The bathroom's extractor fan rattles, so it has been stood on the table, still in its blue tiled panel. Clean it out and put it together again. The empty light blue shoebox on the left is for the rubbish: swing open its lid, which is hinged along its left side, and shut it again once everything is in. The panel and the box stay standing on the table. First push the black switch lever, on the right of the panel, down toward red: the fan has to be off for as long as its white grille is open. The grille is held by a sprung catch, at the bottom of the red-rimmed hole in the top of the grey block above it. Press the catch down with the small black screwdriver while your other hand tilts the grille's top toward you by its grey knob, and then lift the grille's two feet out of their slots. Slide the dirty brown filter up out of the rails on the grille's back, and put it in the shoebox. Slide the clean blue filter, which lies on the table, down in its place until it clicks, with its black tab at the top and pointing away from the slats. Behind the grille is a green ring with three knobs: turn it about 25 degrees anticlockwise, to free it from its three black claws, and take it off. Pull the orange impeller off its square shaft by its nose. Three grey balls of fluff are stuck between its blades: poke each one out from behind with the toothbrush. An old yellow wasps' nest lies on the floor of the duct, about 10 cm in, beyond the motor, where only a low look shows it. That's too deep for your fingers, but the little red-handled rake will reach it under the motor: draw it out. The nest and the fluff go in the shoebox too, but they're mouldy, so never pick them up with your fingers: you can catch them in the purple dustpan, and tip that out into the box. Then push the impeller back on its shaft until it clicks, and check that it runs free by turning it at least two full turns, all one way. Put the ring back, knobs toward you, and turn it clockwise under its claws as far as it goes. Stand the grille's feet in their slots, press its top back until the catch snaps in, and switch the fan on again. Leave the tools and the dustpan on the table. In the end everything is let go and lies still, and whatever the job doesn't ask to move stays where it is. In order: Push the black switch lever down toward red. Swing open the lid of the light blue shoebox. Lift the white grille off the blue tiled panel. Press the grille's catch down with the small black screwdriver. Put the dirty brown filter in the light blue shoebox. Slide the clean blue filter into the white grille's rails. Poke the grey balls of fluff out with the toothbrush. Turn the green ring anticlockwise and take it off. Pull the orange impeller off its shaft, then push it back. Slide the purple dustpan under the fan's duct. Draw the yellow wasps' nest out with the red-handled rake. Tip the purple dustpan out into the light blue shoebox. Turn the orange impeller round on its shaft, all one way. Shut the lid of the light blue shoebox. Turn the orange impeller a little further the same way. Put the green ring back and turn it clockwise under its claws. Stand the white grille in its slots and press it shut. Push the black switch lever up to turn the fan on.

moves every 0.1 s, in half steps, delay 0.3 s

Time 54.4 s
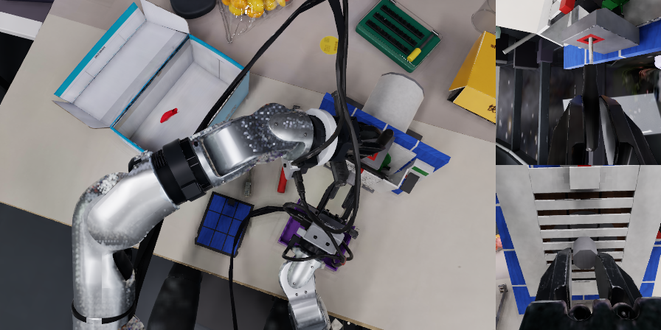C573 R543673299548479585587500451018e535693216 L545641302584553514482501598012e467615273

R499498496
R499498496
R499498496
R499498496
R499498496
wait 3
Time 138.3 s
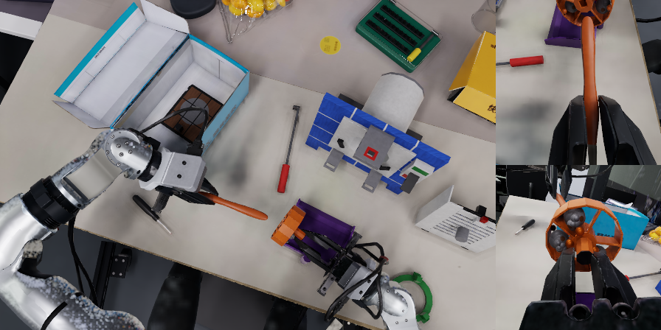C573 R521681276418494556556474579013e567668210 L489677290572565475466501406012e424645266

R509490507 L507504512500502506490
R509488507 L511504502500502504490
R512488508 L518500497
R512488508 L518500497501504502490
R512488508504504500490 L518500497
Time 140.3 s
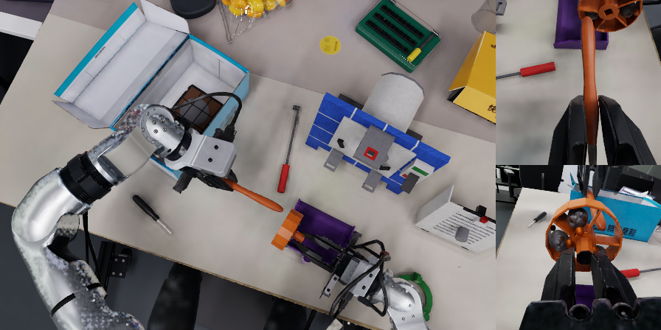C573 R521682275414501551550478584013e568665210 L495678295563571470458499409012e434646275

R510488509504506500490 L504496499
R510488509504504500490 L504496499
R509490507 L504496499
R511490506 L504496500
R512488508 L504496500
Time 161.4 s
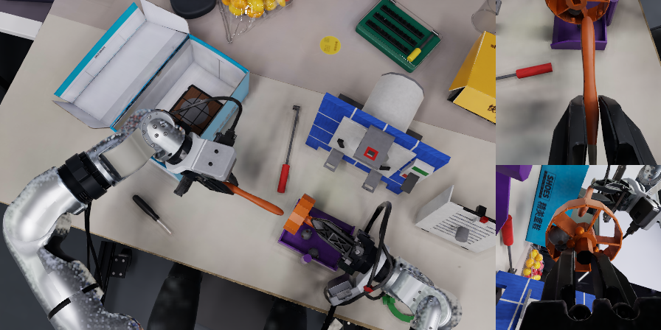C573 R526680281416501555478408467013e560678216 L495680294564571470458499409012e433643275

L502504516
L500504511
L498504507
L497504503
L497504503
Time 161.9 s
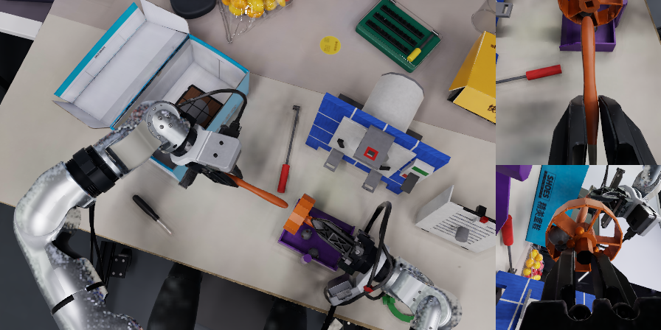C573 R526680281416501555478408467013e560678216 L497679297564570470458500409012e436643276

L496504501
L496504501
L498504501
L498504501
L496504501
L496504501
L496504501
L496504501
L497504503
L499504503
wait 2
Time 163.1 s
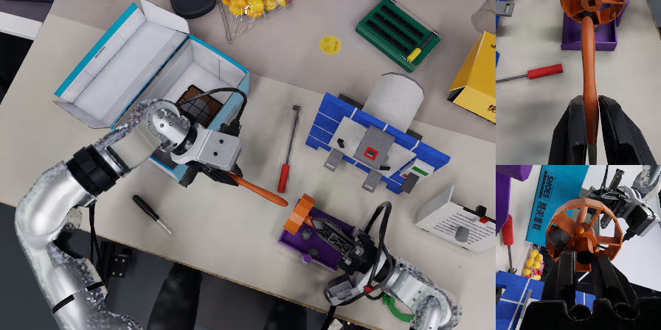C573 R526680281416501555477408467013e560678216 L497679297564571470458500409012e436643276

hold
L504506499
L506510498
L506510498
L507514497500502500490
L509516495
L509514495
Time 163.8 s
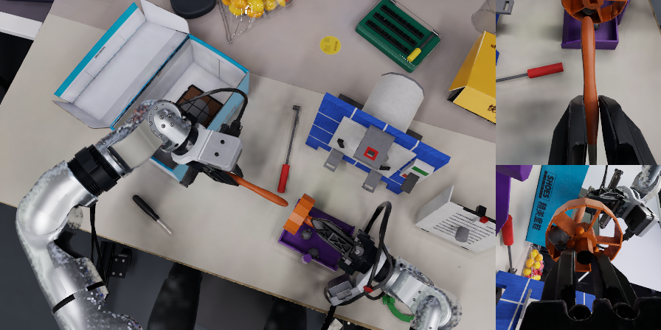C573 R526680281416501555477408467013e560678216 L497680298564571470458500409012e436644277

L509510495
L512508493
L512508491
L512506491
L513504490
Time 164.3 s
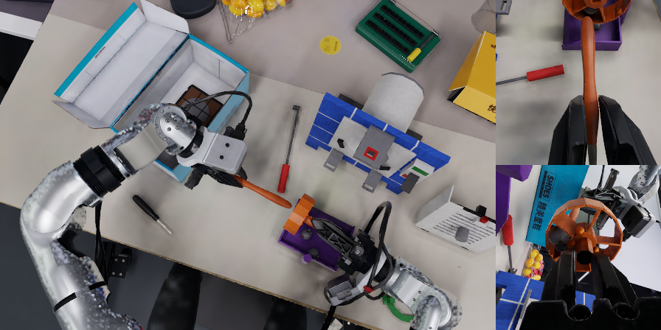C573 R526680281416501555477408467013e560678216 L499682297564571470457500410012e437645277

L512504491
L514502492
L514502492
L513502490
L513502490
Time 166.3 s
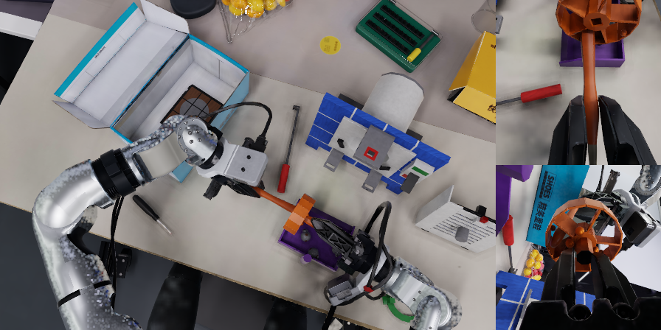C573 R526680281416501555477408467013e560678216 L506684294563571470457500410012e440645279

L487500505
L485500506
L485500506
L488498507
L486498508
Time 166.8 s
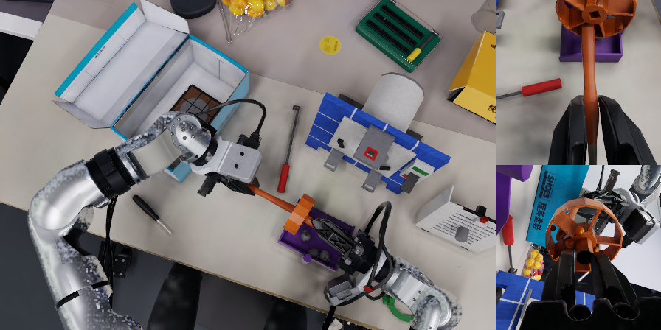C573 R526680281416501555477408467013e560678216 L504683295564571470457500410012e439645278

L488498507
L485498506
L485498506
L488498507
L488498507
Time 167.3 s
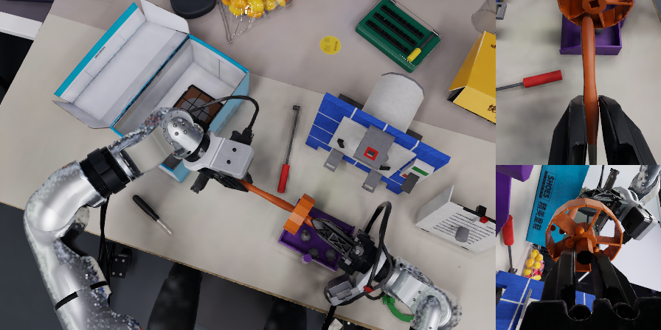C573 R526680281416501555477408467013e560678216 L501683296563571470457500410012e438645278

L486498508
L488498507
L493498505
L496498501
hold
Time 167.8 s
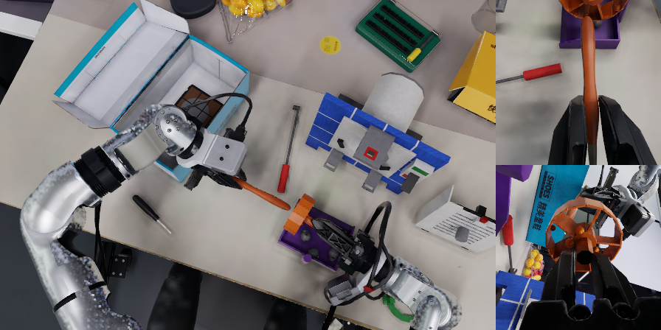C573 R526680281416501555477408467013e560678216 L498683297563571469457500410012e437645277

hold
hold
hold
hold
hold
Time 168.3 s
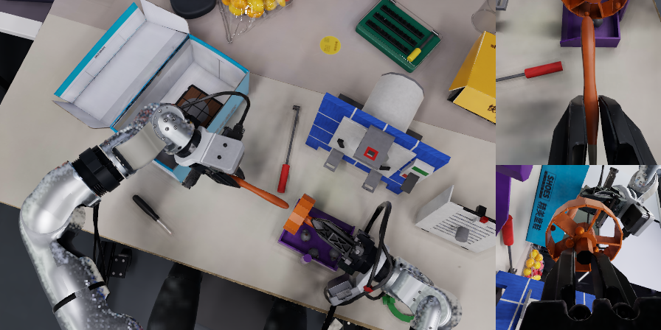C573 R526680281416501555477408467013e560678216 L498683297563571470457500410012e437645277

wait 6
R519480488500502504490 L487498494
R536458477498504507490 L475494490500504500490
R537460479498510516490 L487498460499506498490
R525476486496514523490 L509506434496510495490
R515490494495516526490e495510470 L520512419496508495490
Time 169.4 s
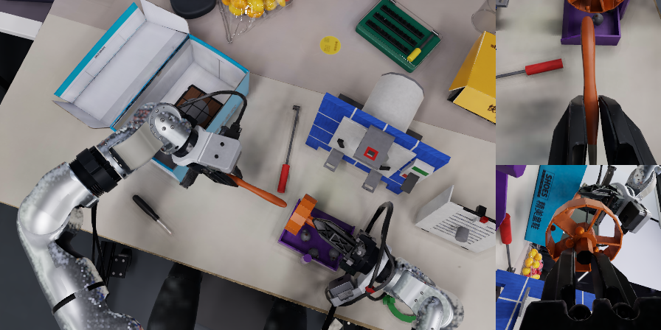C573 R528678281417500555478408467013e560677215 L496682298564571471458500409012e436645276

R516490496495516526490e495508470 L520518419495506493490
R514492499495518526490 L515524417495504493490
R513494499495516526490 L513528422493502494490
R515490501496516527490 L520532424493498492490
R519490499496518527490 L525540426493494492490
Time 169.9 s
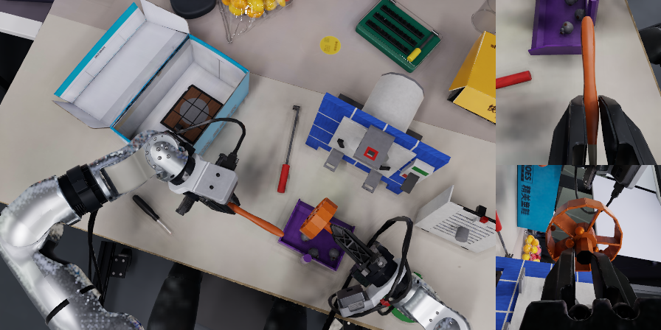C573 R533674278424489564490404472013e561678210 L496685285564569467454500411012e430644272

R516492498495518526490 L524542430493492492490
R518492497494518528490 L534548444495490491490
R521490498493520533490 L542556454495486491490
R516494498495516526490 L533546468497490493490
R516492498496518527490 L513548484499494498490
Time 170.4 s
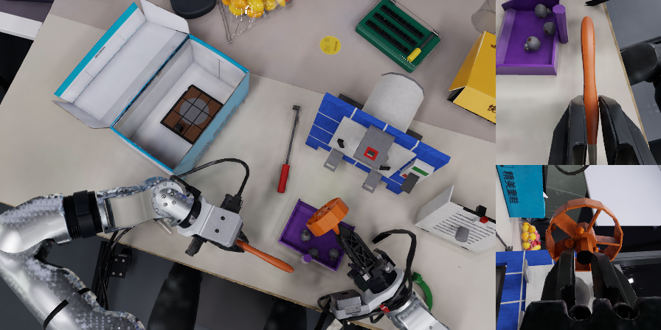C573 R536673278436478573506403476013e557682204 L501692270570564467458500409012e427647270

R521494498493520531490 L502554493
R525494497491522538490 L500542494
R525492497492522540490 L497524497
R525492497492524540490 L498508494
R523492498492524540490 L497508493
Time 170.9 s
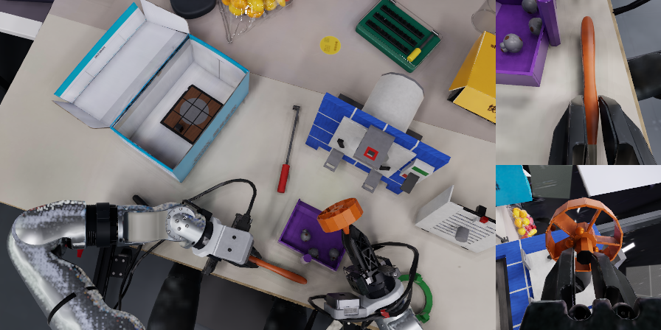C573 R540671278454469583525406478013e551685199 L506702266574560470463500407012e430654271

R522494496491524538490 L498506490
R522494496491522538490 L499506492
R520496496491522538490 L498506490
R520496496490520540490 L498506490
R517498495490520540490 L498506490
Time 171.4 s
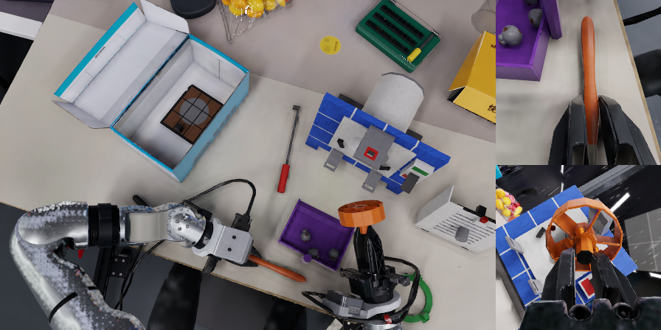C573 R546670278481463591548416476013e543689193 L506703266574560471463501407012e430655271

R517498495490520540490 L498506490
R514498497490518536490 L498506490
R512500498491516531490 L497506493
R507502497492512524490 L499504492
R507502495492512524490 L499504492
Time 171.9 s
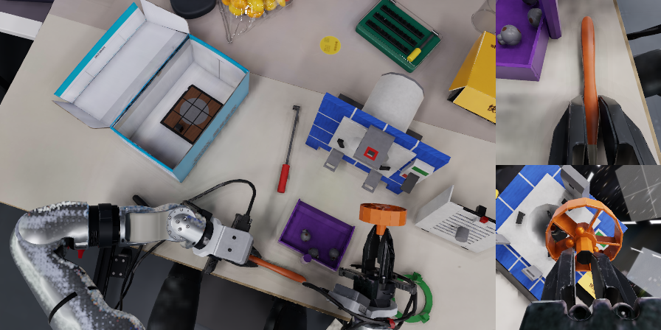C573 R552668277509467594567432470013e533691191 L506703266574560471463501407012e430655271

R507502495492512524490 L499504492
R505500496492512524490 L499504492
R499502498493506516490 L500504494
R493502498496502506490 L499504492
R489502500 L498502494
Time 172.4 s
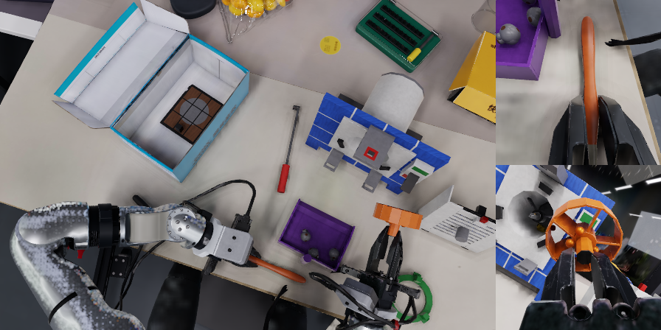C573 R557667277527474593575446463013e527693192 L506703266574560471463501407012e430655271

R487500501 L499502496
R489500500 L499502496
R489500500 L499502496
R489500500 L499502496
R489500500 L499502496
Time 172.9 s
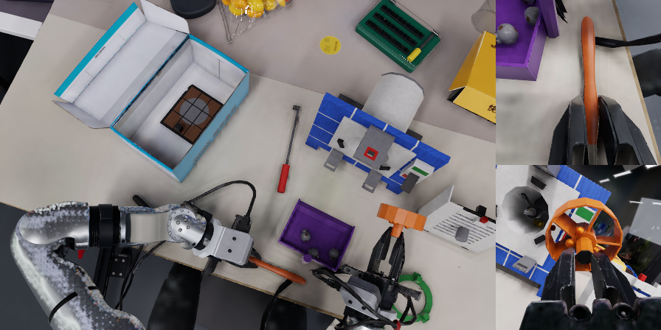C573 R558668276531477593577449462013e525693193 L506704266574560471463500407012e430655271

R489500500 L499502496
R493502498 L499502496
R496502500
hold
hold
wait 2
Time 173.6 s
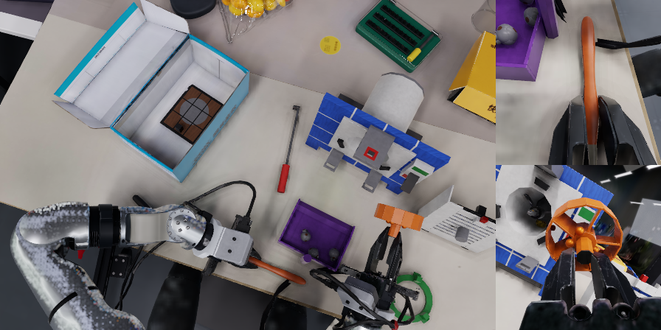C573 R557668276530477593577449463013e524693193 L506704265574560470463500407012e430655271

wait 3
L500500500500500500523
L500500500500500500523
L500498500500500500518
L503494501
L503494503
L503494503
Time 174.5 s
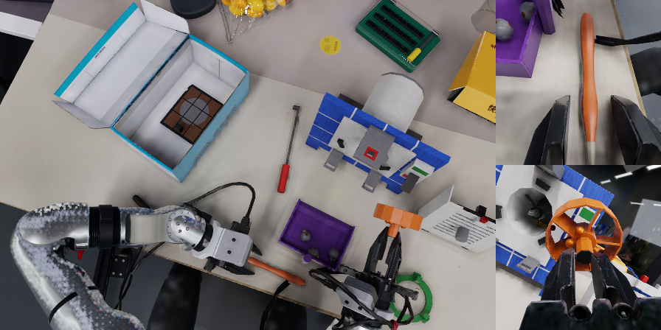C573 R556668276530477593577448463013e524693193 L505704265573561470463499407032e430655271

L503494503
L489478511
L475460514
L490444519499502492500
L517434517496504484500
L547444516495506483500
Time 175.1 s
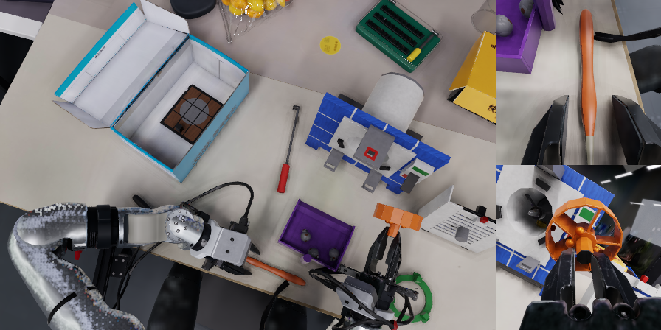C573 R556668276530477593577448463013e524693193 L503704266573562471463499407033e429655271

L557456519496504484500
L560468515497504486500
L545474517498500490500
L538478515499500492500
L534478515500500494500
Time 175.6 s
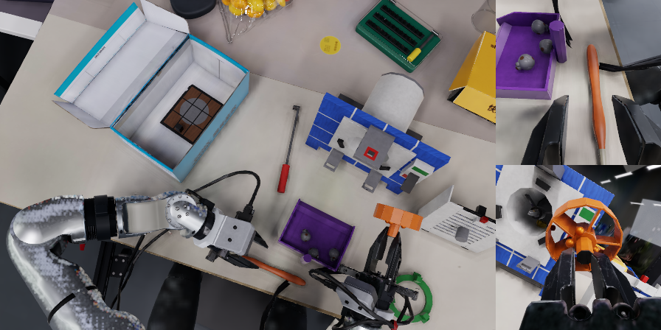C573 R556668276530477593577448463013e524693193 L509694268576555465459499409033e431652272

L531480514502500493500
L525482514502500495500
L522482513502500493500
L524480512502500493500
L523480510502500493500
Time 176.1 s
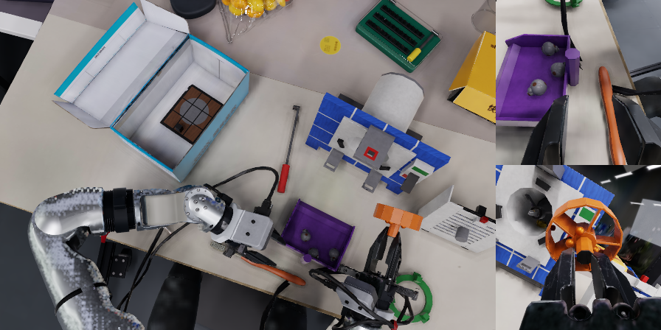C573 R556668276530477593577448463013e524693193 L515693269576553463457498410033e436654276

L523480510502500493500
L517482511
L513482510
L508484510
L508484510
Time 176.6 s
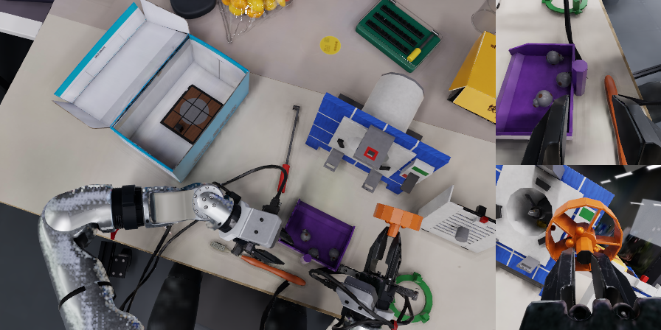C573 R556668276530477593577448463013e524693193 L518692269577552462456498410033e439655277

L508484510
L508484510
L509482507
L509482507
L509482507
L509482507
L509484507
L507488506
L504492505
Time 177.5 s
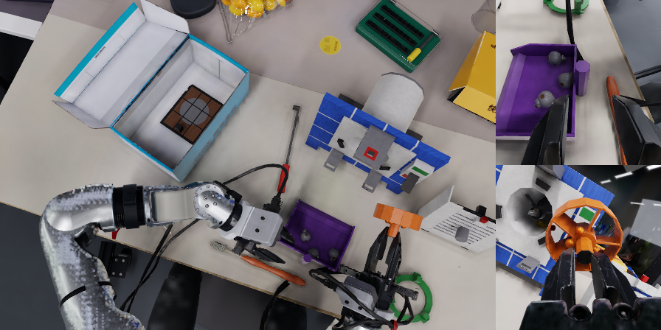C573 R556668276530477593577448463013e524693193 L519692270577552462457498410033e439655277

L503492503
L503494503
L503494503
L503494503
L503494503
L503494503
L503494503
L503494503
L501496504
L501498502
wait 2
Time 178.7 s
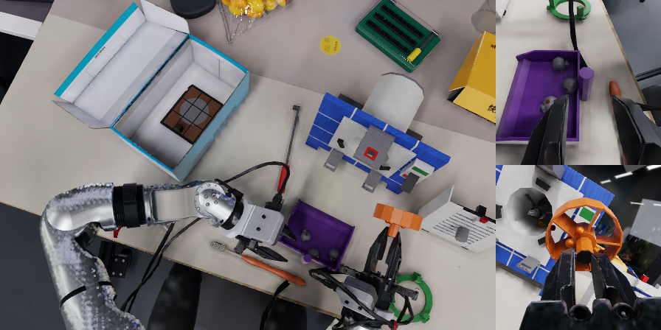C573 R556668276530477593577448463013e524693193 L520690270578550463457500410033e439655277

hold
L513510495
L524522491
L532532490
L529538491
L524534491
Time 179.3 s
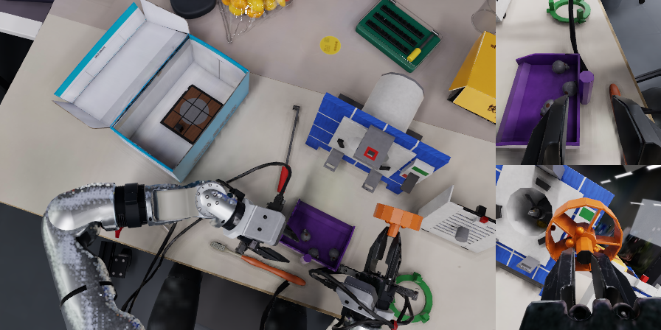C573 R556668276530477593577448463013e524693193 L521690269578549462456500410033e440656278

L520530492
L511522496
L503516497
L496512500501500504466
L497510499499500503466
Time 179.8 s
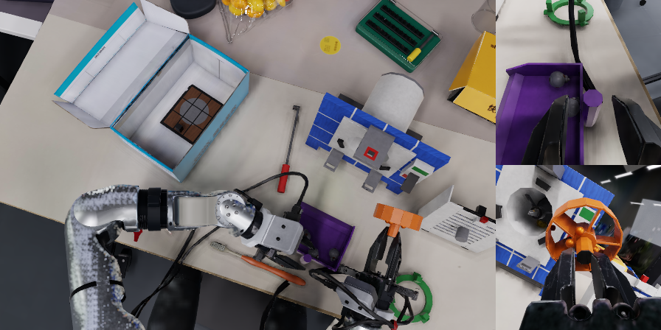C573 R556668276530477593577448463013e524693193 L528695267579549462456500410033e446660279

L497508499499500503480
L497508499501500502487
L497508497501500502487
L497508497501500502487
L502498512499502503490
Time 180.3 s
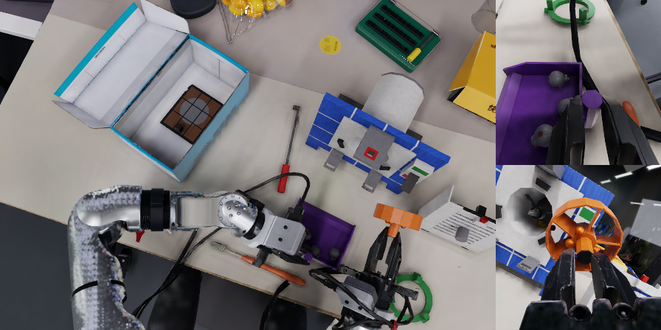C573 R556668276530477593577448463013e524693193 L528695267579549462457500410014e447660279

L510486526
L521486548501504502490
L528486556500504500490
L530492561502506499490
L528496566
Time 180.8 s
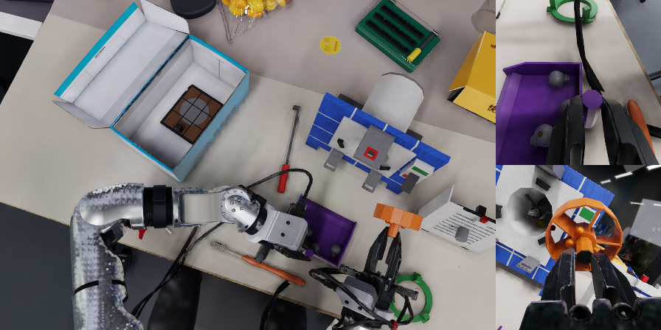C573 R556668276530477593577448463013e524693193 L529695270577550461456499410014e449660279

L527500564504502499490
L523502560
L519502548502502499490
L514502542
L513502534
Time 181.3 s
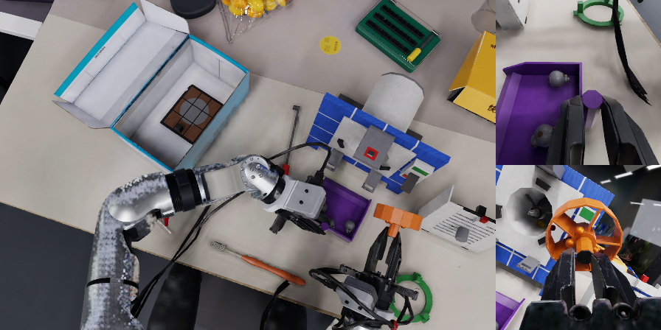C573 R556668276530477593577448463013e524693193 L536694281576550458452499412014e459660281

L510502531
L508500525
L506502521
L505504519
L507506517
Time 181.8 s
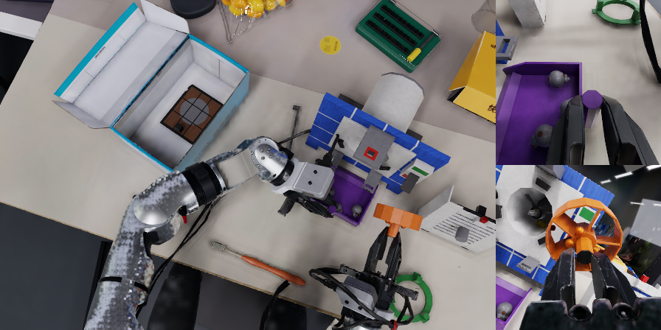C573 R556668276530477593577448463013e524693193 L539695288576549457452499412013e468660280

L505506517
L501506514
L497506510
L496506506
L497506503
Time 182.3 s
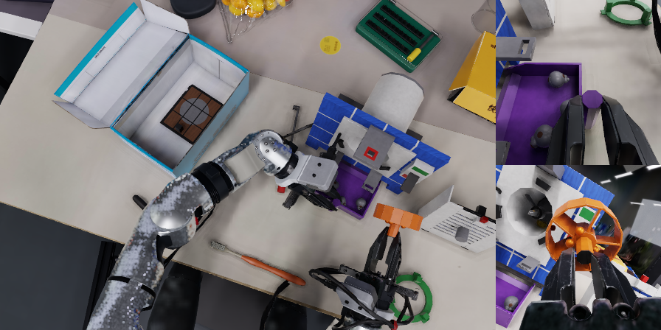C573 R556668276530477593577448463013e524693193 L541695291576548457451500413014e473661279

L497506503
L496506501
L498506501
L498506501
L497506503
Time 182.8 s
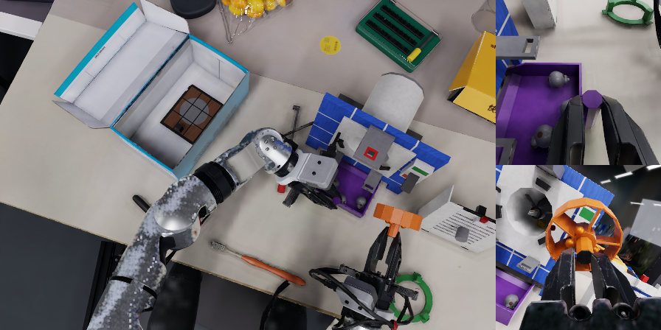C573 R556668276530477593577448463013e524693193 L541695292577548457451500413014e475661278

L496506501
L498506501
L498506501
L496506501
L498506501
L496506501
L496506501
L498506501
L497506499
L497506499
L497506499
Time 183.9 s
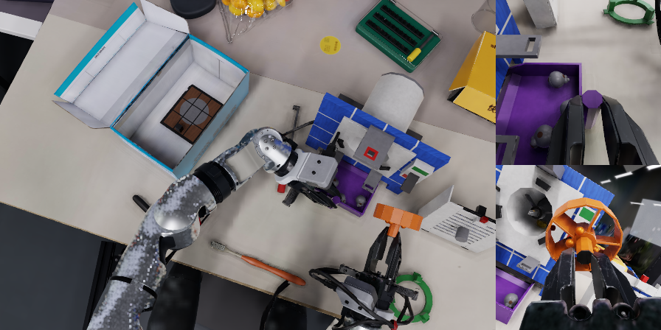C573 R556668276530477593577448463013e524693193 L541695292577548458452500412014e475661278

L497506499
L497506499
L497506499
L497506499
L497506499
L496506501
L496506500501502504525
L498506501503502503525
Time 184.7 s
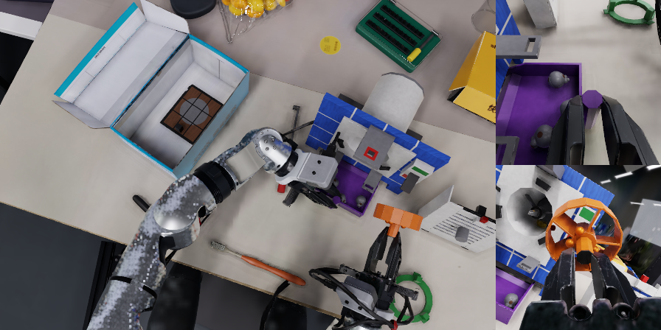C573 R556668276530477593577448463013e524693193 L541695292577548458452500412014e475661278

L498504501503500503520
L498504501
hold
L499506496
L497506499
